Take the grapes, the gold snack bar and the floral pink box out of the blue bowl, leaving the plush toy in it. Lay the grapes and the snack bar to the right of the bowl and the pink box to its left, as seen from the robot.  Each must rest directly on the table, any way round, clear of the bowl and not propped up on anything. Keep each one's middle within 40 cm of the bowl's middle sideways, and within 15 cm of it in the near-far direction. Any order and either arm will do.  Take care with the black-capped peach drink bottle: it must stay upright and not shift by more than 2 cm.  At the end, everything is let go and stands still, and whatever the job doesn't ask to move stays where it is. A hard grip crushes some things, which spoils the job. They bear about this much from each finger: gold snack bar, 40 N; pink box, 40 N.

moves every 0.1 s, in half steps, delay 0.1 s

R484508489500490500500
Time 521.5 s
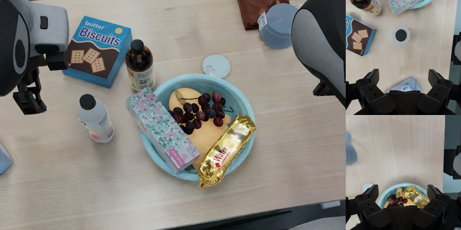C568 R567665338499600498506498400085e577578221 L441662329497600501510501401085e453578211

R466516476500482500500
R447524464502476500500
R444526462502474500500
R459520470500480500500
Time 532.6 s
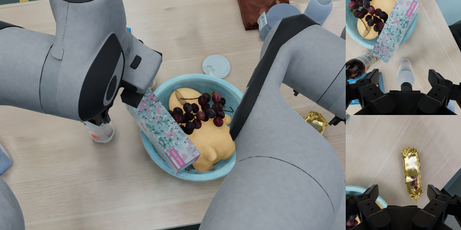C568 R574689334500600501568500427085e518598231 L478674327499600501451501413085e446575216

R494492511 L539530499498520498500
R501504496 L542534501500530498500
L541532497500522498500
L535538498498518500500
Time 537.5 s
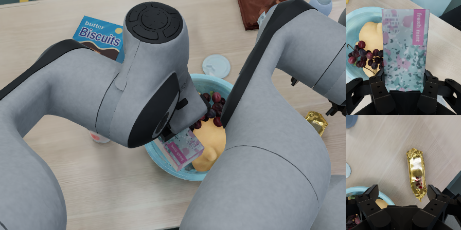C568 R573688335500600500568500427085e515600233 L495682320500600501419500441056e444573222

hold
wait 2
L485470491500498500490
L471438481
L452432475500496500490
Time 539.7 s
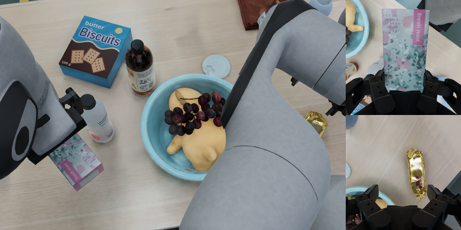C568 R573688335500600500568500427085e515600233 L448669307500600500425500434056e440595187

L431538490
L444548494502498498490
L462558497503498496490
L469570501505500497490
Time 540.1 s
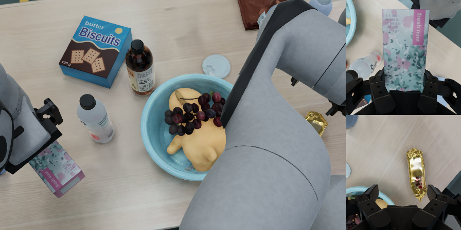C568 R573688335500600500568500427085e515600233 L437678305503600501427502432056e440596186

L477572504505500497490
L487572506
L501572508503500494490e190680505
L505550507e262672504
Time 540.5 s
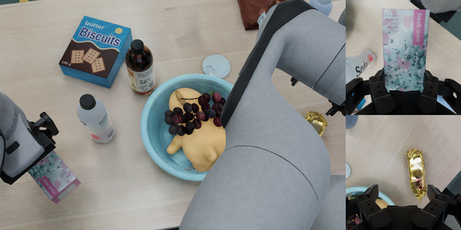C568 R573688335500600500568500427085e515600233 L435690305505600502426505433056e422606188

L495568505503500494490e312700515
L493582507505500497490e366714523
L496580509505498497490e417710520
L497546506e470636509
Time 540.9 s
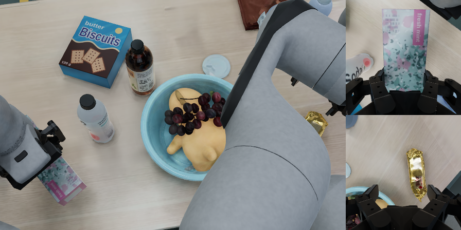C568 R573688335500600500568500427085e515600233 L435705306509600503426509433056e391640190

L491542503504498499490e505566495
L487554502e515528486
L499572504505500497490e513508486
L499546506e508466489
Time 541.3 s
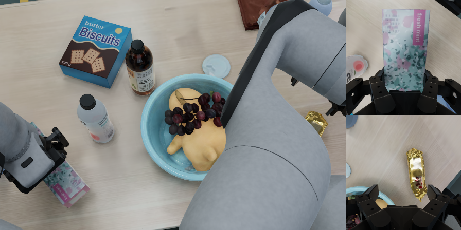C568 R573688335500600500568500427085e515600233 L434716306511599503427511433056e389657191

L493532503
L498530502
L504534501e499426506
L500526502e496420509
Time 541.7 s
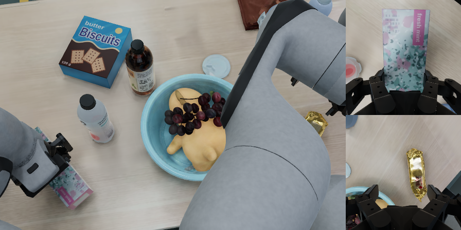C568 R573688335500600500568500427085e515600233 L434723306512599505427512433056e389650191

L495520503
L499514506
L501514504
L497514504e497476508
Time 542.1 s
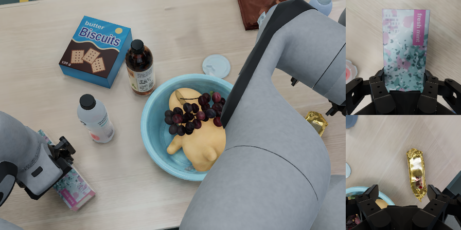C568 R573688335500600500568500427085e515600233 L434727306511599505427511433056e388641193

L497512504e496470511
L499510504
L499506504502498500529
L500506502502498500529
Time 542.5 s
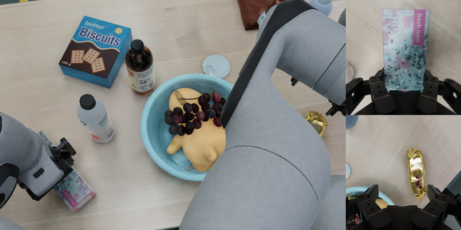C568 R573688335500600500568500427085e515600233 L434729307510599505427511433056e387639194

L500502502502500500529
L497498504502500500522
L499498504502500500513
L498498502500500500506
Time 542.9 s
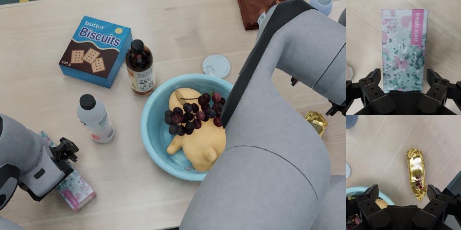C568 R573688335500600500568500427085e515600233 L434730307511599505427511433085e387639194

hold
hold
hold
hold
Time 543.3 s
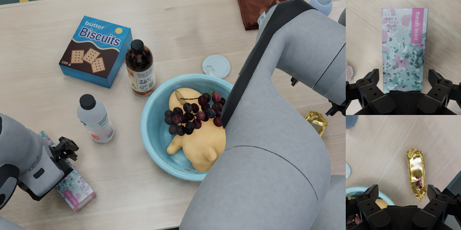C568 R573688335500600500568500427085e515601232 L433729307510599505427511433085e388639193

R472504499500504500500 L498472500
R445506500500506500500 L494442497
R425508501498508498500 L491424494
R427508501500508498500 L491426492499500504500
R433508502500508500500 L492428497499500506500e504532491
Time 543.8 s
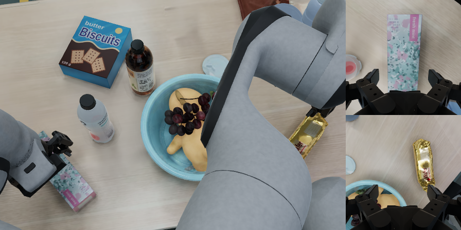C568 R560689335500600500564500423085e514604227 L432716306510599505427511433085e390640190

R461506501 L498456500e498504502
R457506500498506500500 L496456499e501448506
R445506500500508500500 L494444501497500504500
R424508503500508500500 L489424502497500508500e502444511
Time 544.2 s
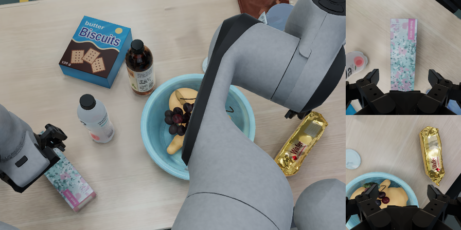C568 R550690336499600500560500420085e515606223 L431705307507600505427508433085e391641190

R451506499500506498500 L494454499495500505500e500456510
R460508499500506500500 L496456501
R449510503500508500500 L494444501497500504500
R426512503500510500500 L489424502497500506500e502464511
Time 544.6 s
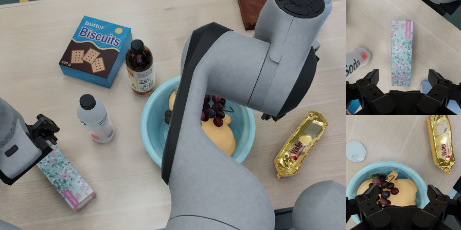C568 R539692336499600500557501418085e515608219 L429694307504600503426505432085e391633191

R451508499500506498500e505498493 L496452501e504458511
R459510501500506500500e504494499 L498464502497500504500
R451518503498510500500 L496464499
R433522502498508500500 L494452501499500504500
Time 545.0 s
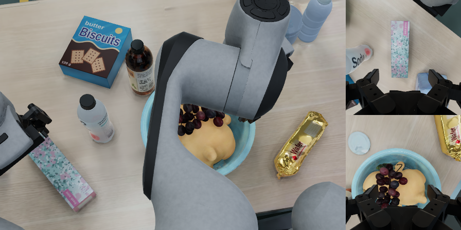C568 R528694335499600500552500414085e516609218 L428684307501600501426502432085e392628193

R455514502 L496466501e503474509
R473514503502504500500 L502488500e505476505
R475518504502506500500
R471522501
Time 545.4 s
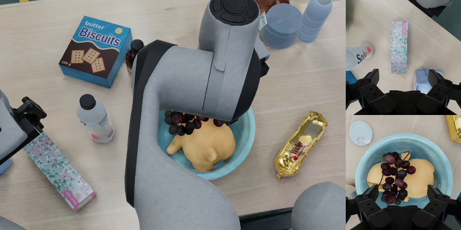C568 R520698335500600500549500413085e515610218 L428680307500600500426500432085e392626193

R477516502
R483510503500504500500
R485510503
R485510503
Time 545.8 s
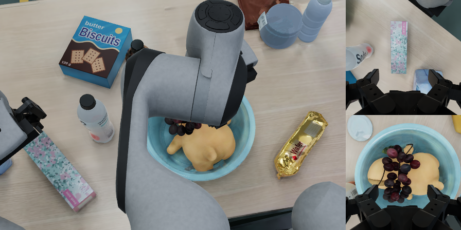C568 R516700335500600500547500412085e514611218 L428680307500600501426500433085e392626193

R487510504
R487510504
R487508502500502500500 Le506490499
R491504503 Le506490499
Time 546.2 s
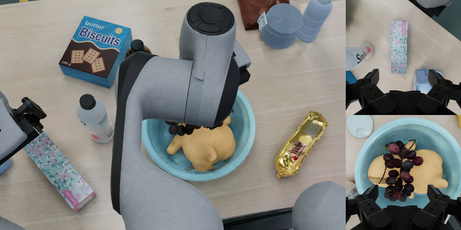C568 R513702335500600500547500412085e514611219 L428680307500600501426501432085e392626193

R498502502e503488507
hold
hold
hold
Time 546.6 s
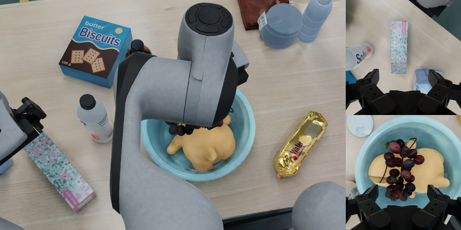C568 R513702336500600500547500412085e514610219 L428680307500600501426501432085e393625193

hold
hold
hold
hold
hold
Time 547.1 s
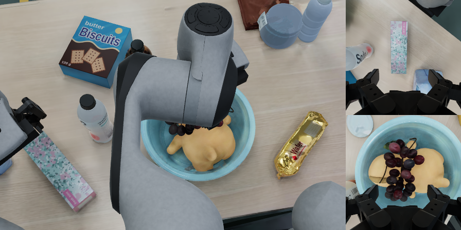C568 R513702336500600500547500412085e514610219 L428680307500600501426500432085e393625193

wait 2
R499524504
R499546506500498500500
R499560506
R501556506
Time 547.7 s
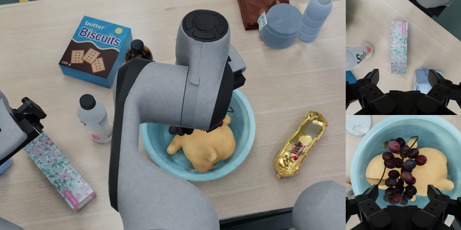C568 R513710336501600500547499412085e512611221 L428680307500600501426500432085e393625193

R497544504
R499536504
R499520504500500500460
R499510504500500500460
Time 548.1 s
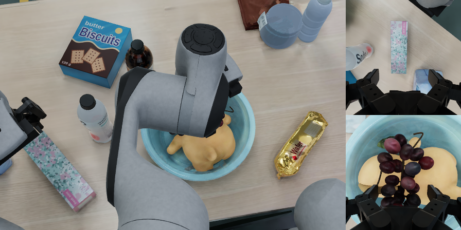C568 R513717336501600500547499412081e510612224 L428680307500600501426500432085e393625193

R500502502500500502460
R500502502500500502460
R502502500500500502460
R502502500500500500460
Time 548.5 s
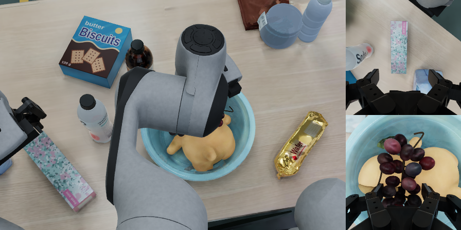C568 R513717336500600500547500412064e510612224 L428680307500600501426500432085e393625193

R502486500500500500460
R502472500
R502448500
R500438498
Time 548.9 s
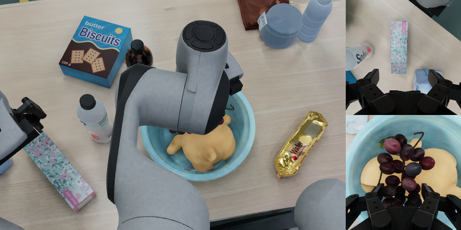C568 R513712337500600500547500412064e511611224 L428680307500600501426500432085e393625193

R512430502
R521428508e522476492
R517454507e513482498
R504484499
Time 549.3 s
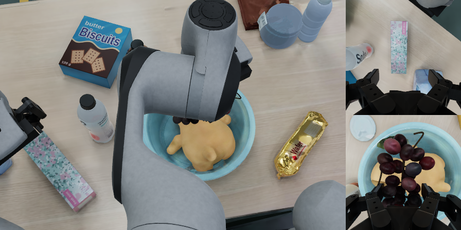C568 R516699338500600500547500412060e514608222 L428680307500600501426500432085e393625193

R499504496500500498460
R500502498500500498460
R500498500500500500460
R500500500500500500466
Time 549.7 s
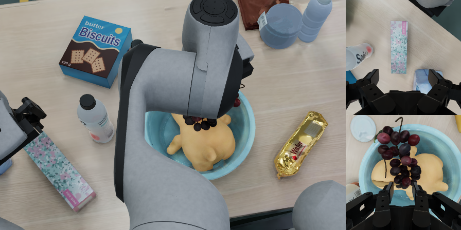C568 R515700338501600500547499412025e514607222 L428680307500600501426500432085e393625193

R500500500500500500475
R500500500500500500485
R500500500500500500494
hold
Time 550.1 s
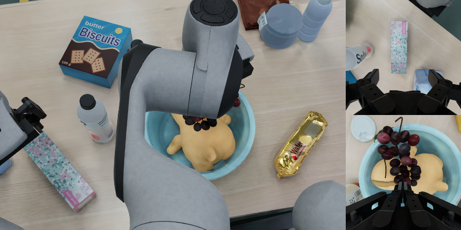C568 R515700338501600500547499412001e514607222 L428680307500600501426500432085e393625193

hold
R506502503503490496540
R513502504503480492540
R519504507506476491540
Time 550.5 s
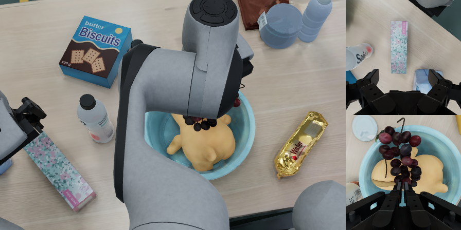C568 R517700339503600501554499416013e514608221 L428680307500600501426500432085e393625193

R519506507508472491540
R519506507508474491540
R518506503508478491540
R511502504505482493540
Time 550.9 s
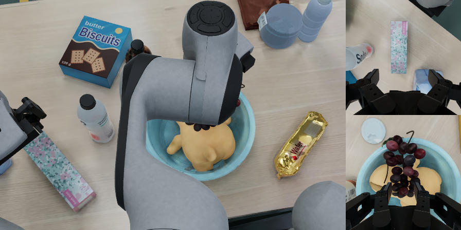C568 R520701340508599507568500427048e515609220 L428680307500600501426500432085e393625193

R511502504507482495536
R513504504507480495528
R515504505507480495519
R506504501503490496510
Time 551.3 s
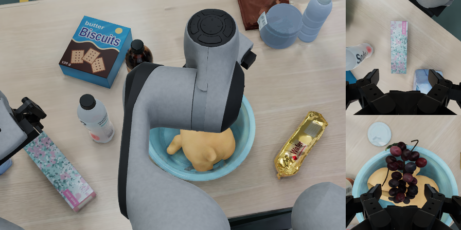C568 R523701341510599512578500437084e515609218 L428680307500600501426500432085e393625193

hold
hold
hold
hold
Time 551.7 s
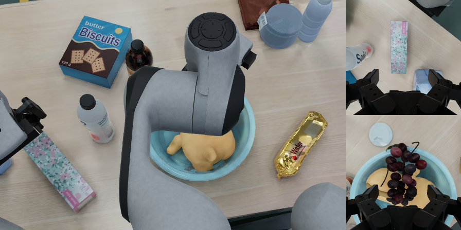C568 R523702341510599513578500438085e515610218 L428680307500600501426500432085e393625193

R500526502
R499550504
R501564504
R501558504
R498542502
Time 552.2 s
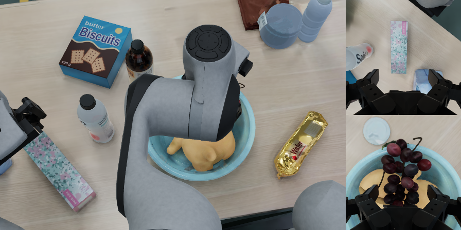C568 R523712341511599512578499438085e512611221 L428680307500600501426500432085e393625193

R496534501
R496520501
R498514502
R500506502502500502460
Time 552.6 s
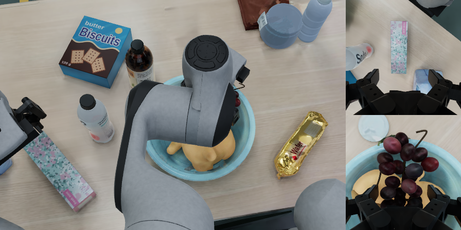C568 R523717341511599512578499438085e511612223 L428680307500600501426500432085e393625193

R500502502502500502460
R500500500500498500460
R498502498500498500460
R498502498500500500460
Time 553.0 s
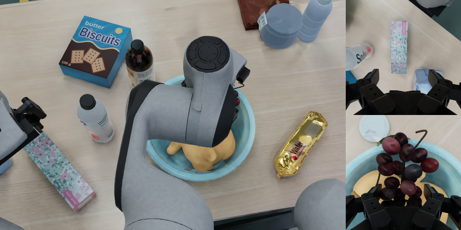C568 R523717342511599513578500438072e510612224 L428680307500600501426500432085e393625193

R498502498500500500460
hold
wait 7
R500486500
R500474500
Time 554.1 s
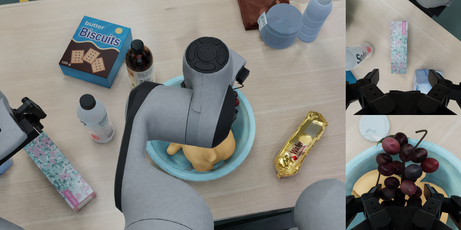C568 R523718341511599513578500438072e511611223 L428680307500600501426500432085e393625193

R502452500
R502440502
R509432508
R516430511e518484491
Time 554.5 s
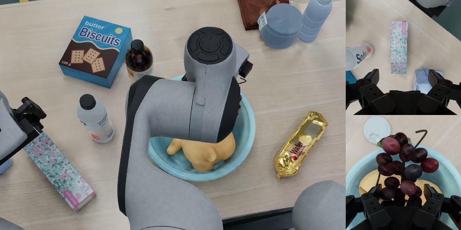C568 R523707342510599513579500438072e514609221 L428680307500600501426500432085e393625193

R514454511e511488498
R504482503
hold
R499496504
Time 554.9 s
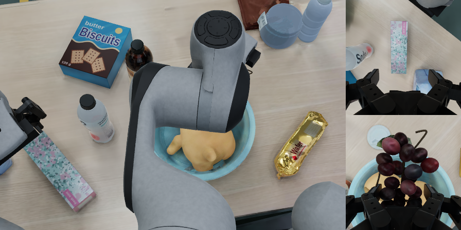C568 R525703342511599512578499438072e516607220 L428680307500600501426500432085e393625193

R501492506
R501494506
R500496502
hold
